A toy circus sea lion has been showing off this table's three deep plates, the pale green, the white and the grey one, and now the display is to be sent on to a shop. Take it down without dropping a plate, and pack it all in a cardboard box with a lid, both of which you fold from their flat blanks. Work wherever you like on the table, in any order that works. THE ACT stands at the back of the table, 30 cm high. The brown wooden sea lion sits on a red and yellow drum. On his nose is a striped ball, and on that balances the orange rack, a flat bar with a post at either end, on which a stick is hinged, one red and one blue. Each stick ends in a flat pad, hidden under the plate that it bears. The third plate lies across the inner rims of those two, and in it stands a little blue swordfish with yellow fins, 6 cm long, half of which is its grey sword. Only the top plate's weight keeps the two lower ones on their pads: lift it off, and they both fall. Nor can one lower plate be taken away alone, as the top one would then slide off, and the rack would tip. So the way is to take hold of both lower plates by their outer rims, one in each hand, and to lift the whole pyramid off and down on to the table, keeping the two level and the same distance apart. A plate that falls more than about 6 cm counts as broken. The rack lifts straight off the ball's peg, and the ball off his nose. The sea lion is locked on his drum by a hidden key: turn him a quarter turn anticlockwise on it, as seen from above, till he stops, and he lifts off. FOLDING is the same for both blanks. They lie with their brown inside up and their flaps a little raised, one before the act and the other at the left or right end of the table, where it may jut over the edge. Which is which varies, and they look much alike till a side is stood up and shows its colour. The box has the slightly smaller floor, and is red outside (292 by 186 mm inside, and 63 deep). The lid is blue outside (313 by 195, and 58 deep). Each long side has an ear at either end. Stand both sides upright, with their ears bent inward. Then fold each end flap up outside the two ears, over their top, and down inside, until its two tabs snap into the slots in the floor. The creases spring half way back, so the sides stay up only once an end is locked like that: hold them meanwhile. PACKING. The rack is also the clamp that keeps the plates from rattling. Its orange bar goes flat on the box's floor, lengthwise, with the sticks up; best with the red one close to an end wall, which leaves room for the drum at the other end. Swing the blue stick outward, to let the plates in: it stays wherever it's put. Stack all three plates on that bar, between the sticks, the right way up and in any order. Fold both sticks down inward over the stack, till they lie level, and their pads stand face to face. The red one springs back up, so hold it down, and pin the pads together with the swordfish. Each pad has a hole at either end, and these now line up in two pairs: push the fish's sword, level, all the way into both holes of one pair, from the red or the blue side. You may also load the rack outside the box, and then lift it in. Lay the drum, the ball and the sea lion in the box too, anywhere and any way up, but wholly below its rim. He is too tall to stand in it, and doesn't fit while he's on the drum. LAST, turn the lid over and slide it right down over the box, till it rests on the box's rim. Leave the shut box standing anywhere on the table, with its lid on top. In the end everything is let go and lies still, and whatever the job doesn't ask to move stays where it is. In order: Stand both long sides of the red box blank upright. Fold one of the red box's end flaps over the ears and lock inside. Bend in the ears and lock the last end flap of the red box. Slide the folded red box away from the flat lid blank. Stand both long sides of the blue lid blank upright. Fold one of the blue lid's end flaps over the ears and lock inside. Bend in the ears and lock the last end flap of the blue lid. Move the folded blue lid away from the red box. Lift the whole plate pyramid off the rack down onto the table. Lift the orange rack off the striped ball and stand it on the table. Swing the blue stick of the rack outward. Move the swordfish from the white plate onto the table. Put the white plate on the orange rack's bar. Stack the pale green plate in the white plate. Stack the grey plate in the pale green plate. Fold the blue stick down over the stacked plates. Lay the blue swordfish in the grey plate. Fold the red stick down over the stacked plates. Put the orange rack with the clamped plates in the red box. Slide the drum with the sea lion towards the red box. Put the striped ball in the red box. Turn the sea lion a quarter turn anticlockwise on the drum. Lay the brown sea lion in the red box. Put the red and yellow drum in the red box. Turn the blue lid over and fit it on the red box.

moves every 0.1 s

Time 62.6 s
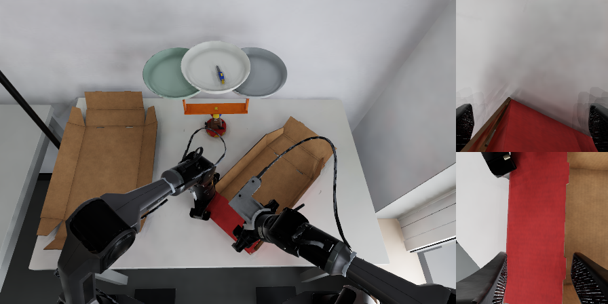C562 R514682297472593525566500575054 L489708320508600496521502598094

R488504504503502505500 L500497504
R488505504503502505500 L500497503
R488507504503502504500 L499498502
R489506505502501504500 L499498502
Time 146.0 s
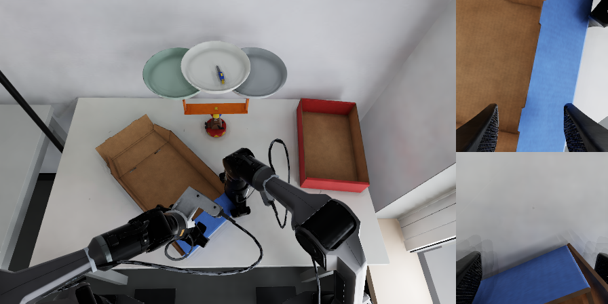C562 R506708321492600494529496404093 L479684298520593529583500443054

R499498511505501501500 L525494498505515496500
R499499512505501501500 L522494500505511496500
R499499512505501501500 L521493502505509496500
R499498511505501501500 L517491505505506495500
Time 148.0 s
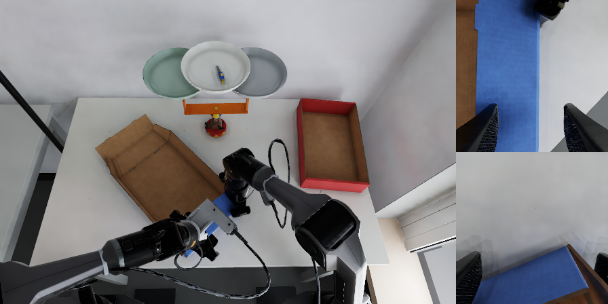C562 R506708322493600494529497404093 L488687294526593527571501430054

R498499509504501501500 L505494508503500496500
R499499510504501501500 L505494508503500496500
R499499510504501501500 L505494508503500496500
R499498510504501501500 L501501508503501496494
R499498510504501502500 L498507507503501496494
R499499510504501501500 L497509509503501496504
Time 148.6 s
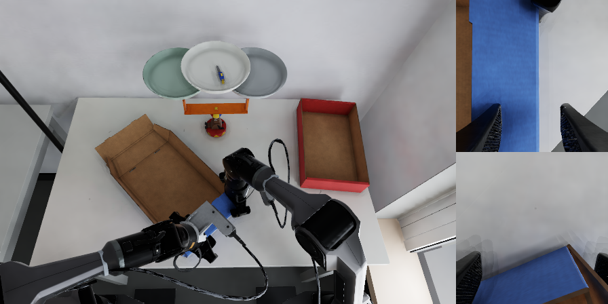C562 R506708322492600494529497404093 L487689293526593526570501428050

R499499509504501501500 L499506513504500496500
R499498509504502501500 L500507513503500497500
R499498509503501501500 L500511511503500497500
R500498508503501501500 L499514510503500498500
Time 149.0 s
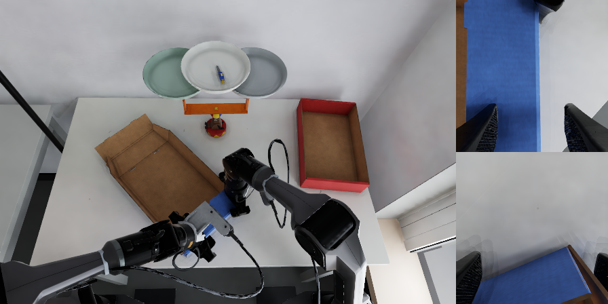C562 R506708322492600495528497404093 L487692294528592527569500428055

R500498508503501501500 L499517508
R499497508503501501500 L498518509502499498493
R499497508503501501500 L498518510501499498493
R499497508503501501500 L498518510501499498487
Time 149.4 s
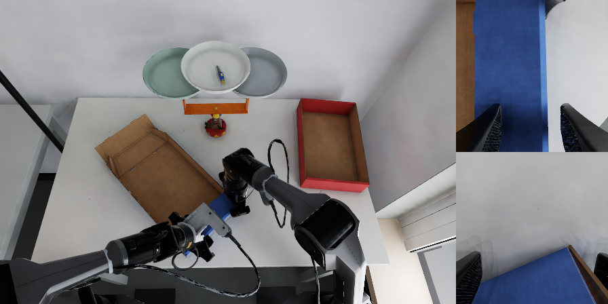C562 R506708322492600495528497404093 L486696296529591529569501428047

R500497508503501501500 L498517509501499499490
R500497508503501501500 L496519507500499499483
R499497507503501501500 L495521504499499500487
R499497506503501501500 L494520503499499501491
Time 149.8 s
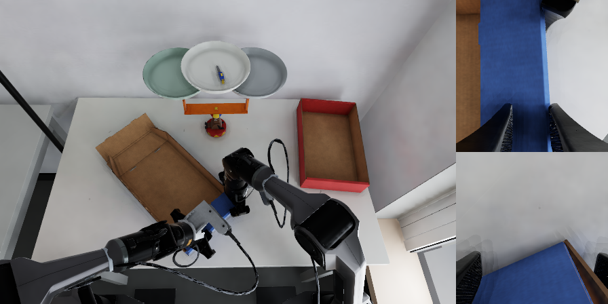C562 R506708323492600495528497404093 L488695298534589531568500426031

R499498506503501501500 L493522499498497502487
R500498506503501501500 L493524496497497503488
R500498506503501501500 L491525495496497504491
R500498506 L491525492495497505486
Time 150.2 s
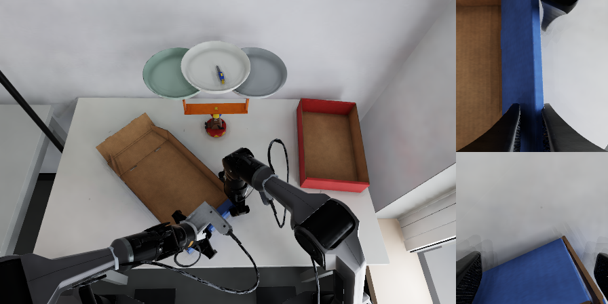C562 R506708323492600495528498404093 L488699297533589531569500428017

R500497505 L494518492497498504489
R500497505 L496511495499499503485
R500498505 L496509497499500502488
R500498505 L495509498499500502490
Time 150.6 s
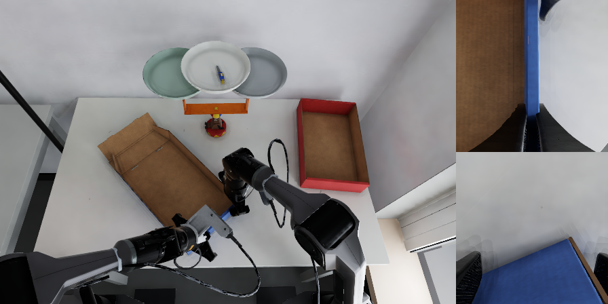C562 R506708323492600496528498404093 L488701296531590531569501428010

R500498505 L495508498499500502490
R501497505 L495508498498499501490
R501497505 L495509498
R500498504 L495508499
R500498504 L495508499
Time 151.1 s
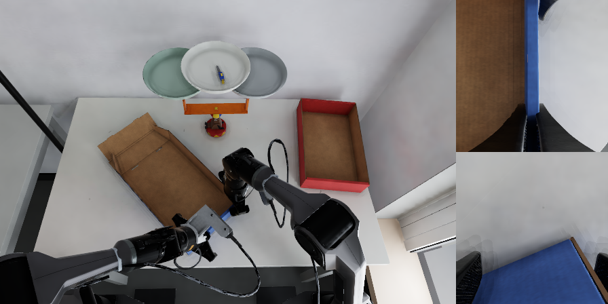C562 R506708323492600496528499404093 L488701296531590530569501428010

R500498504 L495508499
R500498504 L495508498
R500498504 L495509498
R500498503 L495508499
R500498503 L495508499
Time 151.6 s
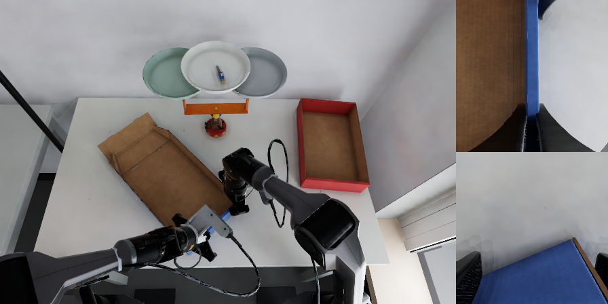C562 R505708323492600497528499404093 L488701296531590530569500428010

R501498502 L495508498
R501498502 L495508498
R501498502 L495508499
R501498501 L495508499
R501498501 L495509498
R501498501 L495508498
R501498501 L495508499
R501498501 L495508499
R501498501 L495508499
R501498501 L495508499
R501498501 L495508499
L495508499499499502517
L495508499499499502517
L495508499499499501512
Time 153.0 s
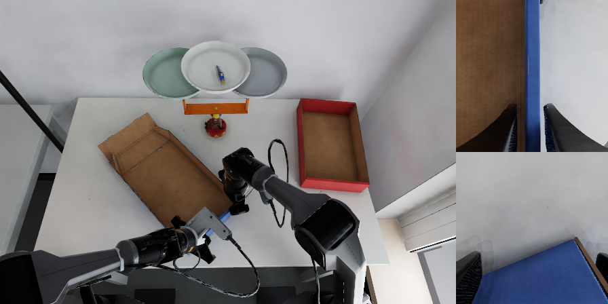C562 R505708324491600498528500404093 L486703295528592528570501428024

L500501503
L502497504
L503496505502500497500
L503496505502500497500
L504496505502500497500
L504496505502500497500
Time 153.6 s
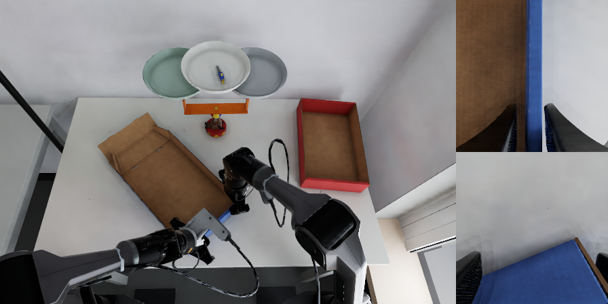C562 R506708324491600498528500404093 L486704294527592528570501429025

L504496505502500497500
L503496506502500498500
L503496506502500498500
L503496506502501497500
L503496506502501497500
L503496506502500497500
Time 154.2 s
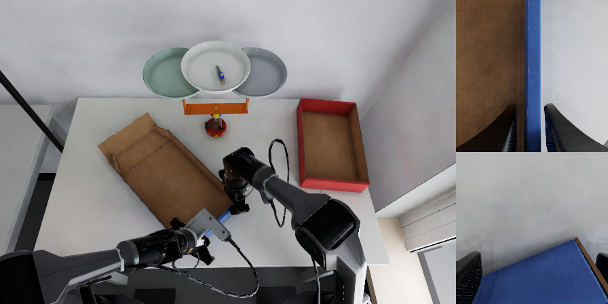C562 R506708324491600498528500404093 L486704294527592527570501428025

L503496506502500497500
L503496506502500497500
L503496506502500497500
L503496506502500497500
R505501498 L500484503502500497510
R510503496 L497472500502500497510
R513504494 L495462498502500497505
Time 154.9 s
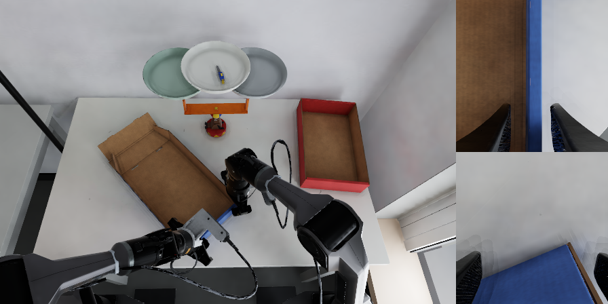C562 R508708323492600497527500404093 L484701293526593527570501429034

R513504495 L496457498502500497500
R509490496 L486450503503500497500
R505477497 L474445507503500497500
R502470497 L468454517502496497500
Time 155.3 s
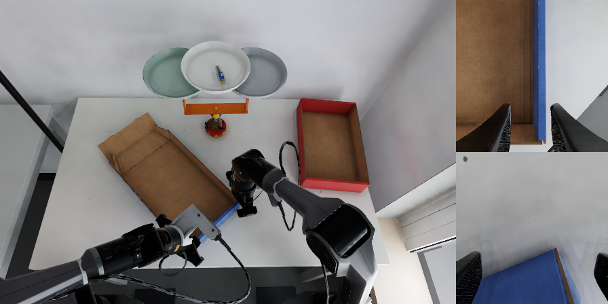C562 R511704322491600498527501404093 L478687292527592527570501429034

R502470496 L467466525501493498500
R501474498 L473477528501492498500
R501476499500499500500 L476484533502489498465
R501476499501500501500 L477489539502486498465
